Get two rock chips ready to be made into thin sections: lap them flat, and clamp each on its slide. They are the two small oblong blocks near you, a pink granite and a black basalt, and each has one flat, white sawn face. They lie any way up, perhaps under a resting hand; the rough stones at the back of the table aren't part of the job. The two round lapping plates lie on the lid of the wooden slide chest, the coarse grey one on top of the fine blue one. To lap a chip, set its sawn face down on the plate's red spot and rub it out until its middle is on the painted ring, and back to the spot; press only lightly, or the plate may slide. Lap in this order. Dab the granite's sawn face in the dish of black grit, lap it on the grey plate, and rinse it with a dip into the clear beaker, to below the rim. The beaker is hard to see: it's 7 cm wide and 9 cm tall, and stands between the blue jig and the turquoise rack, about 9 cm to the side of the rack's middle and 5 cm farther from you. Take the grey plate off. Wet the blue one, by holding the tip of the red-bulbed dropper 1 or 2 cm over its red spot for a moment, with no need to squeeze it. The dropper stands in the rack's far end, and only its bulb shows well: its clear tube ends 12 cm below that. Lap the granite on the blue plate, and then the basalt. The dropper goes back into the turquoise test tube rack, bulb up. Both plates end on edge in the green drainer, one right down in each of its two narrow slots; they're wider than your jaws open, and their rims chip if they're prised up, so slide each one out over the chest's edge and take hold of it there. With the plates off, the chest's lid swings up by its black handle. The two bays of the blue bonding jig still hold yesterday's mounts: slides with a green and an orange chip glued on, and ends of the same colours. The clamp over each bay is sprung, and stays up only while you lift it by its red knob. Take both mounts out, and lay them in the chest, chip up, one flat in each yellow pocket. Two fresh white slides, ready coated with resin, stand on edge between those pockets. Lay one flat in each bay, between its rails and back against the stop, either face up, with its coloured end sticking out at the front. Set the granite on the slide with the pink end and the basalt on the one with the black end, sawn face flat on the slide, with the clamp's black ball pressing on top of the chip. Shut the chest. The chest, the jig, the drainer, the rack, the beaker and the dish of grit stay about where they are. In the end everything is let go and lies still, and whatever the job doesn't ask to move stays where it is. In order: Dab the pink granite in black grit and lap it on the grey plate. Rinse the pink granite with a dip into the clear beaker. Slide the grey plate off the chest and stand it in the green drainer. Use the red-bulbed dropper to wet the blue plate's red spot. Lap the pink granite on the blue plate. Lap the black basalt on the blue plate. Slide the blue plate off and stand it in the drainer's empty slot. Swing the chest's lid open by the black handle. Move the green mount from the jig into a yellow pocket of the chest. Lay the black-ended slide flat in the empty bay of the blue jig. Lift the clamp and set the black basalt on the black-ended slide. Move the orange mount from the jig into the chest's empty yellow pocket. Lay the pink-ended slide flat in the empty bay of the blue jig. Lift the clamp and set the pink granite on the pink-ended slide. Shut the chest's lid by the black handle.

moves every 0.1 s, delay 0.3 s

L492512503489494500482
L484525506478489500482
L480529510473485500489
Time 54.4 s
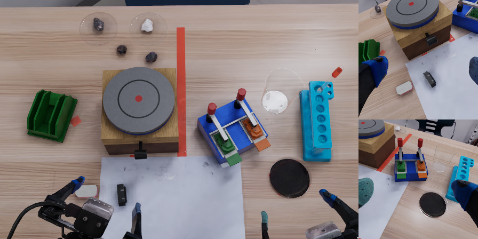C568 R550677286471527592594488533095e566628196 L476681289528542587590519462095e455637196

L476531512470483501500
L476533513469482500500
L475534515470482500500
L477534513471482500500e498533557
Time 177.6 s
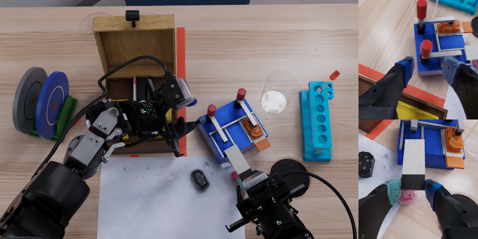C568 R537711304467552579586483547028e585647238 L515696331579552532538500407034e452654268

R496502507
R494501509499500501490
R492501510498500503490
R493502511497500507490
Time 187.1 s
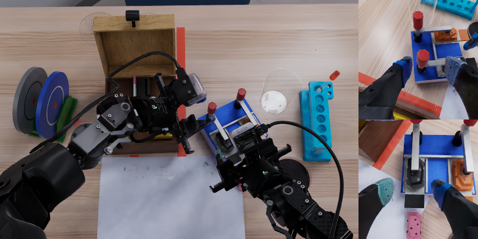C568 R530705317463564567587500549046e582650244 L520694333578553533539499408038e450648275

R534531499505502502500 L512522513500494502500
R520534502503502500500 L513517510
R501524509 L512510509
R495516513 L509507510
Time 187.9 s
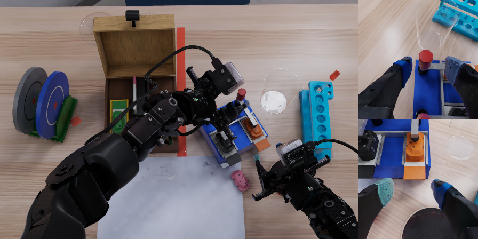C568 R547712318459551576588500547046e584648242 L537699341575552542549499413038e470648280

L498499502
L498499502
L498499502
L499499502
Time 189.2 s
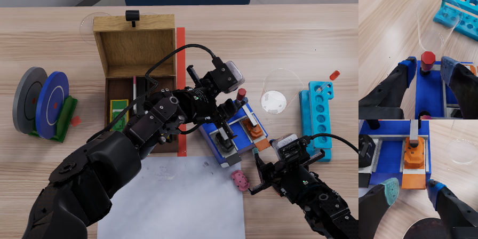C568 R546713321459550576588500548031e582650244 L536699342574552542549500413022e470647280

R500500500500500500473 L498489499500500500495
R505497493 L499492499500500500505
R510495486 L499497500
R515494475
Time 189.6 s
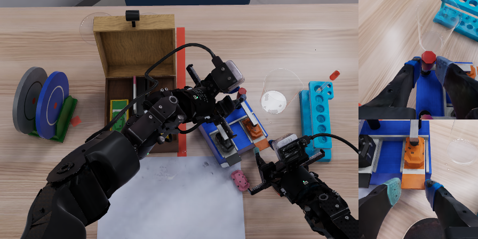C568 R546713321459550576588500548028e582650243 L536697342575552542549500413016e470647281

R518494469
R516490472 L499507499
R512486479 L500513498
R505488491 L500514500
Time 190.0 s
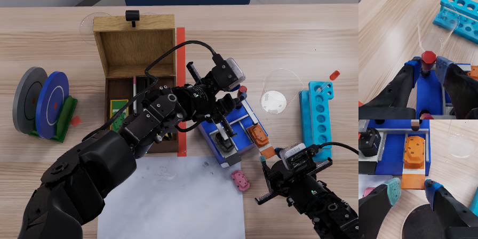C568 R549711314458550576587500549028e586646240 L536696342575552542548501413016e468647280

R502494498 L500512501
R501498500 L499508501
R502499501 L499504500
R502499501
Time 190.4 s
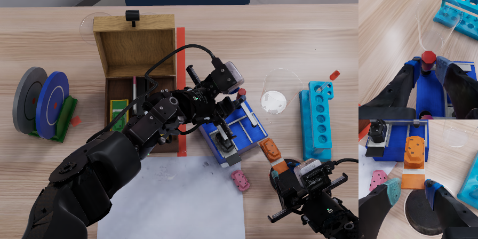C568 R553708307458550575587500549028e590640236 L536699342575552542549501413016e471647280

R502499501
R502499501
hold
hold
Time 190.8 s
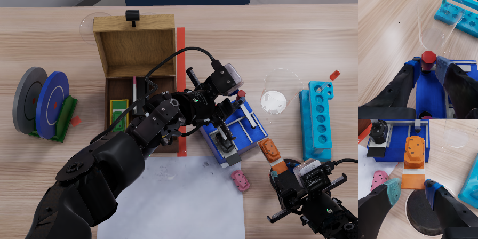C568 R553708307458550576587500548028e590640236 L536701342575552542549500413016e473647281

hold
hold
L500500499500501500531
L500500499500501500531
L500499501501500500521
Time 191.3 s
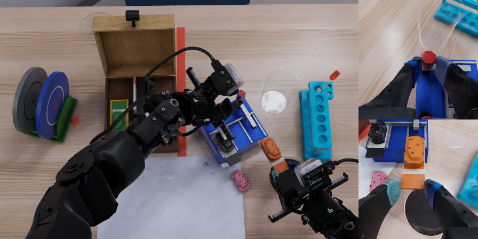C568 R553708307458550576588500548028e590640236 L536701342575552542549500413016e473647281

hold
hold
hold
hold
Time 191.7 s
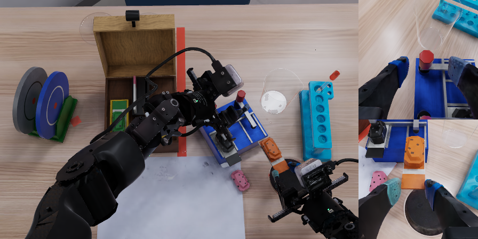C568 R553708308458550576588500548028e590640236 L536701342575552541548500412046e472647280

L493489496
L485478492500499500500
L485469478503504504500
L492468463507510508500
R494487500504491497490 L485475451511515511500
R488474500507481495490 L472486446512516514500
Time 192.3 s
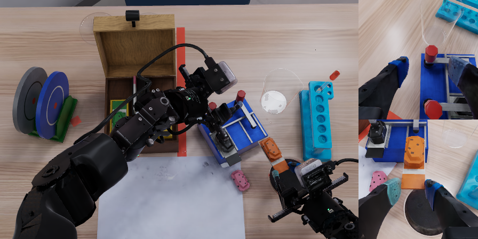C568 R553708308458550576588500548028e591640236 L531696340573554542548503412046e462648279

R481467499509473493490 L462498445511516516500
R475466499510470492490 L463498447511516515500e458493469
R468473501511469492490 L466500452510514513500e465493468
R463480501511469492490 L469500457508512511500
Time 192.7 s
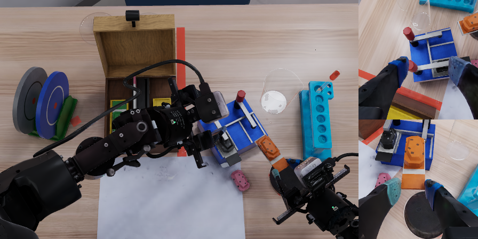C568 R551701307449548571579492561028e593636237 L522688324569561538530524408046e443647272

R458492502510469492490 L476499469506509508500
R453498503510469492490 L484499475504507506500
R457504504509473493490 L493500485501504502500
R464507504509476494490 L499500492e499504491
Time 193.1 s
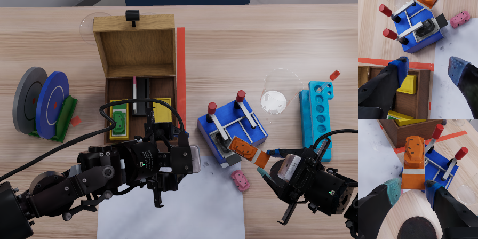C568 R539692307428547551543473586028e595633243 L508688308563568536507541409046e430643262

R475511503507482496490 L501500497e502506493
R482512502504487497490 L501500498
R492508501502494498490
R496503501
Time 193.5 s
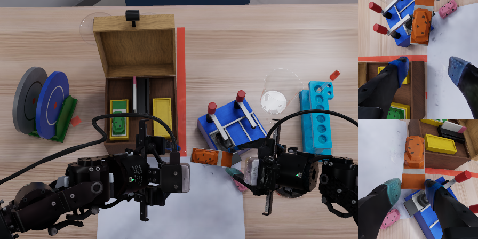C568 R523694307417549528506459591028e590641251 L505688302563570534501543410046e426640258

R498501500
R498501500
R497501500
R497501500
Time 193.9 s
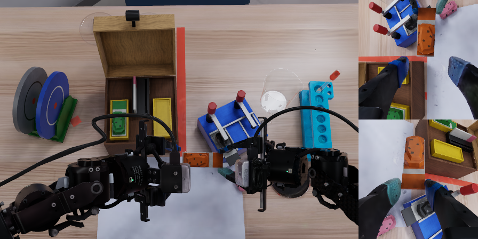C568 R521696307416550522498457590028e588643254 L505688302563570534501543410046e427641257

hold
hold
hold
L507506504
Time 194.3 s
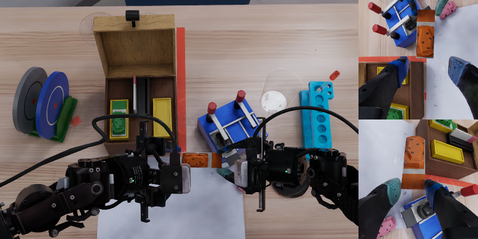C568 R520696307416550522498457590028e587643254 L505688302563570534501543410046e427642257

L513513508501501501500
L513514508
L509513506
L507510506
L506510506
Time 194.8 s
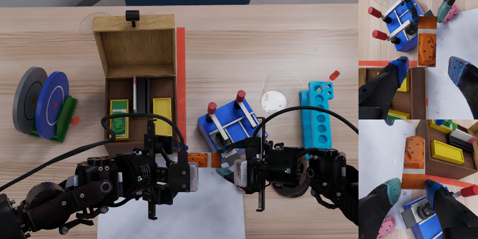C568 R520696307416550522498457590028e587643254 L509691303563569534501543410046e430644259

L503506504
L501502503e503504498
L499500502e501503497
hold
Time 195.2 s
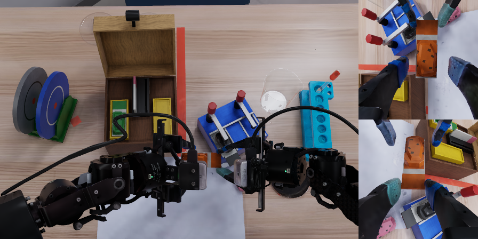C568 R520696307416550522498457590028e587643254 L512694305563570534500543410046e433647261

L499502500
L499502501
L499501501
hold
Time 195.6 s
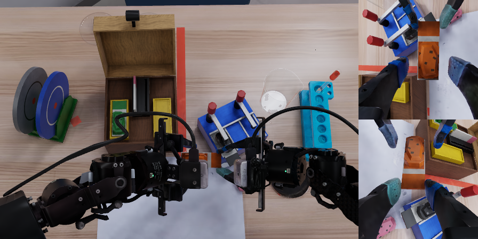C568 R520696307416550522498457590028e587643254 L512694306563570534500544410046e434647260

hold
hold
L500500500500500500460
L500500500500500500460
L500500500500500500468
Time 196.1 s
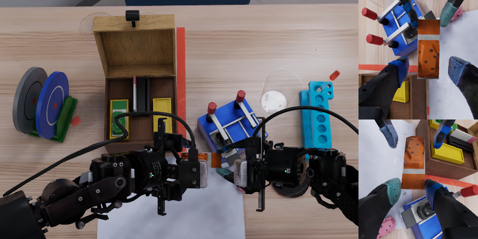C568 R520696307416550522498457590028e587643254 L512695306563570534500543410046e434647260

L500500500500500500478
L500500500500500500478
L500500500500500500478
hold
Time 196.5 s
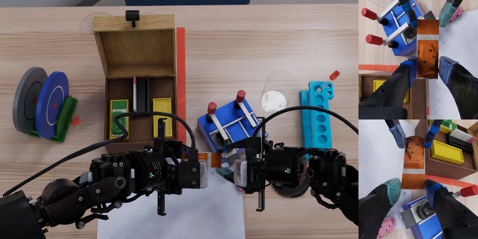C568 R520696307416550522498456590028e587643254 L512695306563570534500543410024e434647260

hold
hold
hold
R500499500500500500524
R500499500500500500524
R501500500500500500520
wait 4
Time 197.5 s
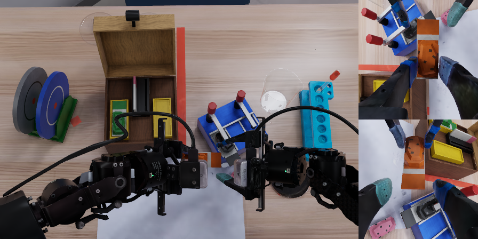C568 R520696307416550522498456590050e588643254 L512695306563570534500543410024e434647260

R515491495498502500500
R530482490497505500500
R533482484491516501500 L497499506497490496490
R524486479484526503500 L493499511494479492490
R517488473481529504500 L489500516491470490490
R517488474481530504500 L489500516489467489490
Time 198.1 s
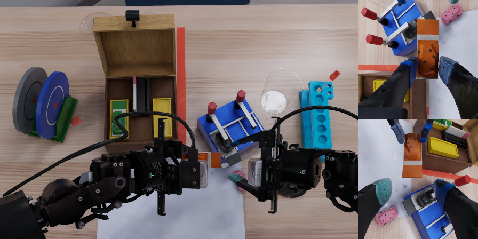C568 R527692306418550527505460591050e592637251 L512695306563570535502543410024e434648260

R514490475482527504500 L489499517489467489490
R512491476483524503500 L489499516489467489490
R509493481486518502500 L489499517489466489490e519516486
R506495485490513502500 L489500516489466488490e523516487
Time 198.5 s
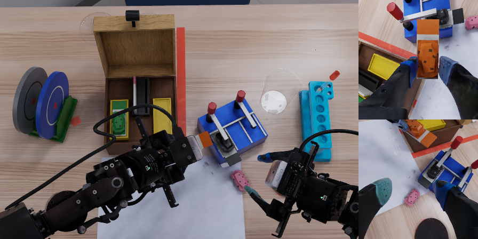C568 R536687298430555547546484587050e599624242 L507695313554567551544529415024e436651255

R502498491495507501500 L489500516489466488490
R500500495 L487502516489467489490
R500501498 L488501516489467488490
L488501516489466488490
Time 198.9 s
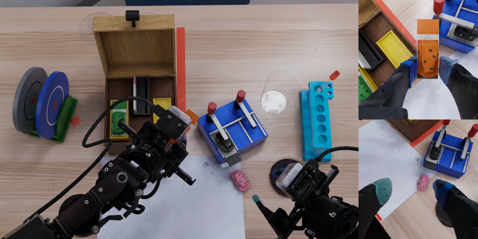C568 R539684293441561553566499575050e601614243 L503694320537568564582509443024e443657251

L490505515491471490490
L492508513492476492490e536508497
L495513508495487495490e529506493
L499518502498495497490
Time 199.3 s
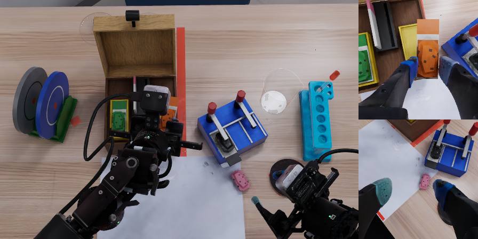C568 R539684292441561553567499574050e601613243 L498694326517573566598489486024e453661250

L499517497
L500507498
hold
hold
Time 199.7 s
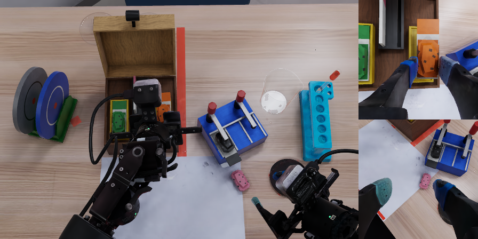C568 R539684292441561553567500574050e601613243 L496699329511575565599483503024e462663249

hold
L501502501
L500505502
L500508501
L500508500499500500490
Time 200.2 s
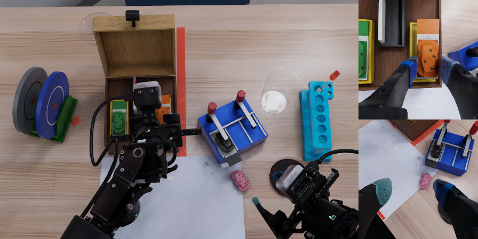C568 R539684292441561553567500574050e601613243 L496700329511575565599483503024e463663249

L498504498
L496501496
L495501496499500502490
L495501496499500505490
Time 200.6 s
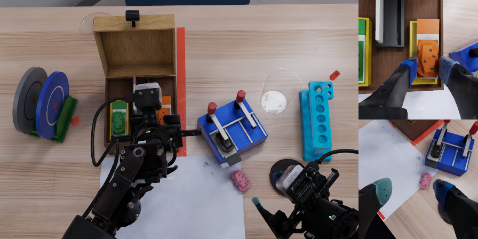C568 R539684292441561553567500574050e601613243 L496702330511576565598483503024e463663249

L498502497497499509490e508500504
L501503498494499511490e513499509
L501505499493499510490
L502505500494500508490
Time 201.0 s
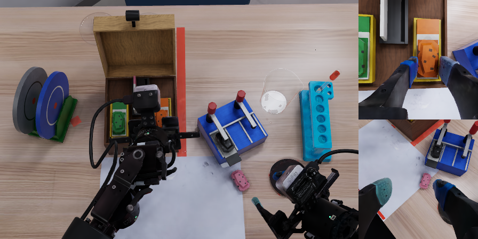C568 R539684292441561553567500574050e601613243 L495703329508576564599487503024e463663249

L501503500497500505490
hold
L500502499
L500502499
